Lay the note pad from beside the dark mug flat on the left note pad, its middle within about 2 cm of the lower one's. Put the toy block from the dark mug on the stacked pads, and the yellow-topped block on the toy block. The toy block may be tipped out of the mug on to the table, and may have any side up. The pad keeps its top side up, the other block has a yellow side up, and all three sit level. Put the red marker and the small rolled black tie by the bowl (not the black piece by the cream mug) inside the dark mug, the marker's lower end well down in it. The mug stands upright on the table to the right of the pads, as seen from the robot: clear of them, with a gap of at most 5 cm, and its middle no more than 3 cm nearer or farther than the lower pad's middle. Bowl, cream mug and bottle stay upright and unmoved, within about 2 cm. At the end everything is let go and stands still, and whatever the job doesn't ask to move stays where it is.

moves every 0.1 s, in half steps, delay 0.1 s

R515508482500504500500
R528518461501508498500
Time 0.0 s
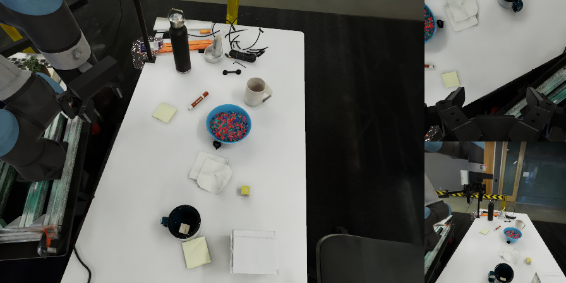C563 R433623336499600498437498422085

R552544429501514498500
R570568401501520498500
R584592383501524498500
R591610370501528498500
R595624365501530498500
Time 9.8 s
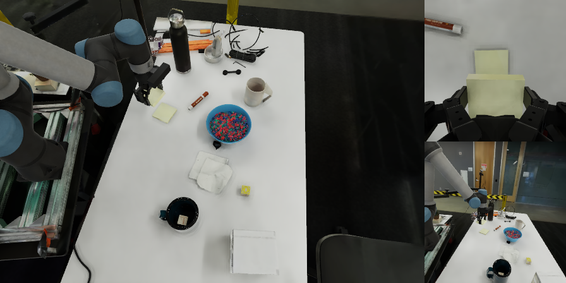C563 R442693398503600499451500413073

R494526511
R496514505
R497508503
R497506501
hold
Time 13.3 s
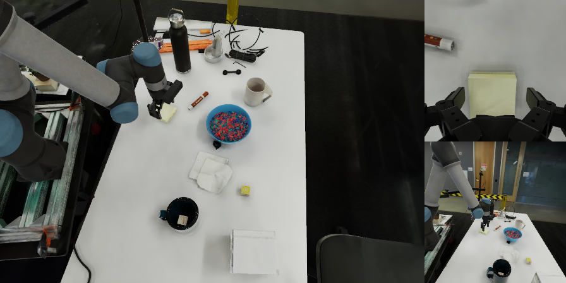C563 R451708392505600497453500412085

R513432320486472466462
R513440301486470461490
R513448293486468461470
R513452289486466459484
R511456288486466459500
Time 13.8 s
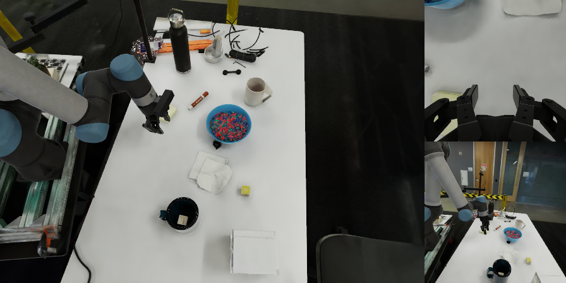C563 R453697362524597493468501405047

R511458288489466458500
R511462288489466458500
R511464288490466456500
R512470286491466457500
R512472286492468455500
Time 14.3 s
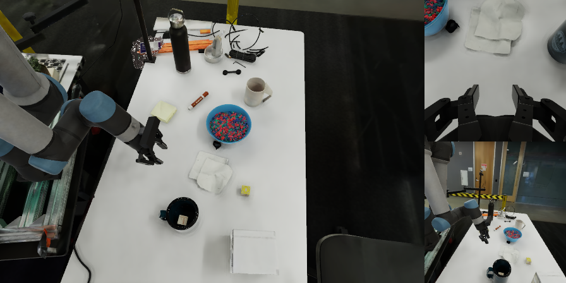C563 R456692330545589495486502401047

R511478288494468456500
R510482290494468456500
R510486311495472460500
R508488329495474465500
R506492365497480472500
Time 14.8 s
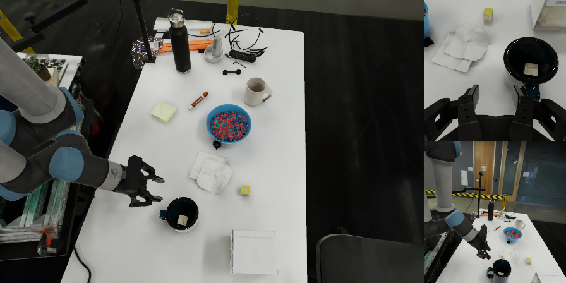C563 R458690302562578502501502400047

R505494394497484478500
R502496431499490485500
R502498458499494491500
R501498479499496496500
R501500490
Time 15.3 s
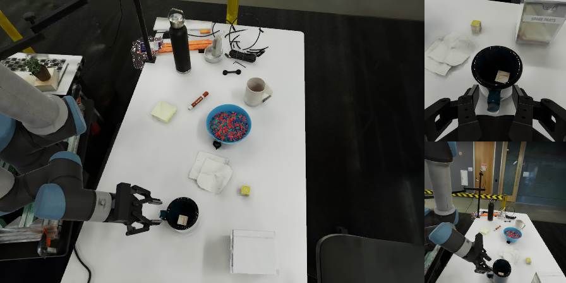C563 R458689287570571506508500400047

hold
hold
hold
hold
hold
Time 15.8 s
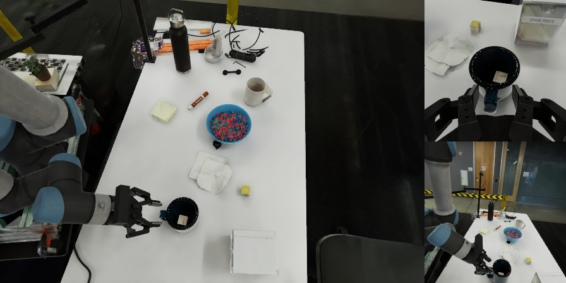C563 R459689286570571507509500400047

hold
R502520507500506500500
R504540512500514500500
R504566514500514500500
R502586513500514500500
R501582511500510500500
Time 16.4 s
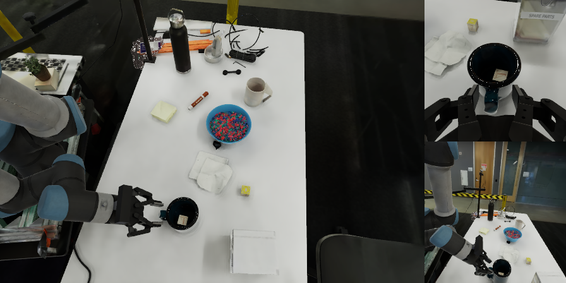C563 R459693287570571504505500400047

R499572508
R499550508
R500530506
R501516504500500500460
R501508503500500500460
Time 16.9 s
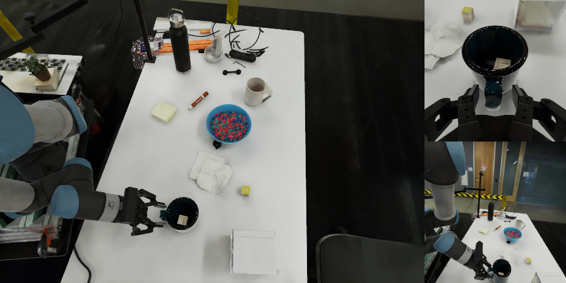C563 R459703287571571501502500400047

R501504503500500500460
hold
R499502502500500500461
R499500502500500500475
R500500500500500500477
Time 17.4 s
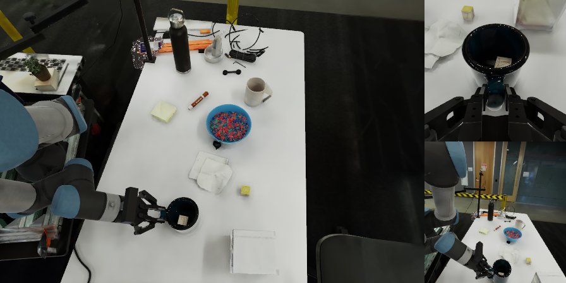C563 R459703288571571501502500400023

R499500502500500500477
R499478502500500500477
R499454502
R499418502501500504490
R499390502500498506490
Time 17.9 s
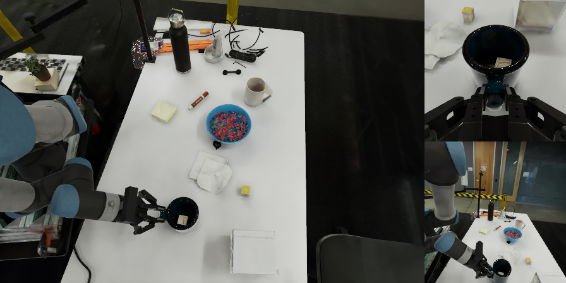C563 R459700288571571501502500400023

R497390508499498523490
R496400511497496539490
R494420519495494559490
R494438523493492576490
R491450527492490586490
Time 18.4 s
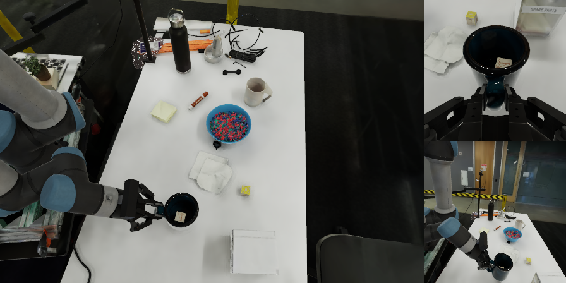C563 R459688289556583502504500400023

R490458528490488592490
R490464530489488595490
R490468530488488597490
R490474528486488597490
R490478528486488597490
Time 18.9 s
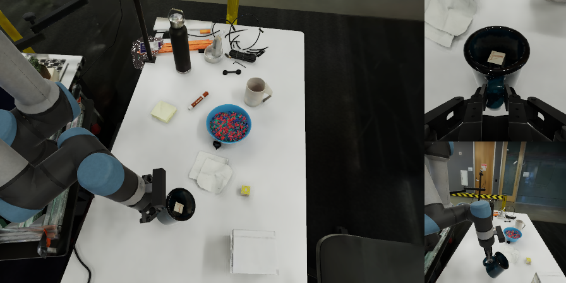C563 R458684293509600501510500400023

R492486529486486597490
R492490529486486597490
R493496527484486598490
R493500527484486598490
R494506523483488593490
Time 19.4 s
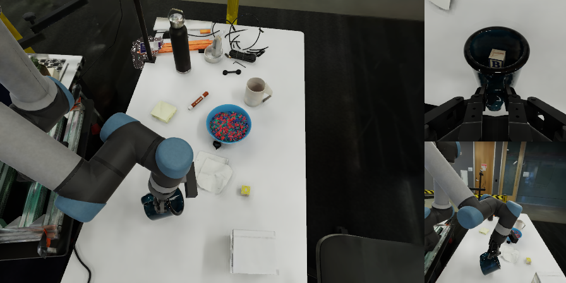C563 R456683298459591493517500401023

R495510520484490590490
R496514511484492585490
R496514507483494581490
R497512503482496576490
R496508501484498573490
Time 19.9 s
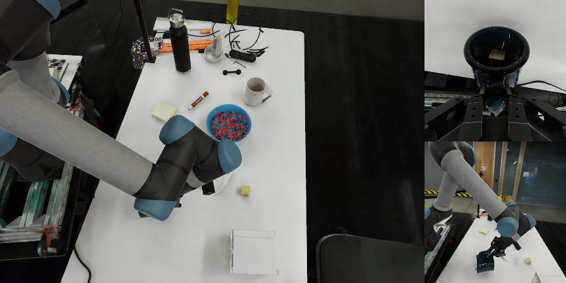C563 R455685300426566485520500402023

R498504499486498567490
R498500499487500563490
R499498497488500561490
R499496497486500559490
R499494497486498559490
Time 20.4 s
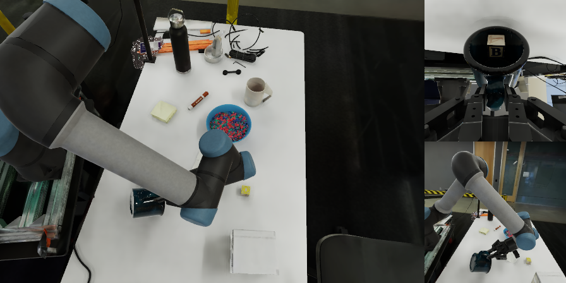C563 R455687300407532480521500402023

R499494497486498559490
R498494499488498559490
R498494499488500559490
R500494500491500544490
R500494500494500530490
